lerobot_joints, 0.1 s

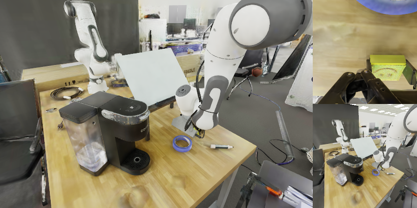R joints 3 43 -24 -121 -38 161 117, 510 -256 16, -5 -46 -89, 99 -11 0, 52. Camera 216 411 584, 59 -64 -49, -74 -67 -1
{"j1.pos": 3.2, "j2.pos": 42.7, "j3.pos": -24.0, "j4.pos": -121.1, "j5.pos": -37.9, "j6.pos": 161.2, "j7.pos": 116.7, "grip.pos": 59}

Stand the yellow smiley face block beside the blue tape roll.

{"j1.pos": -1.6, "j2.pos": 39.1, "j3.pos": -20.1, "j4.pos": -122.9, "j5.pos": -35.1, "j6.pos": 160.6, "j7.pos": 111.7, "grip.pos": 14}
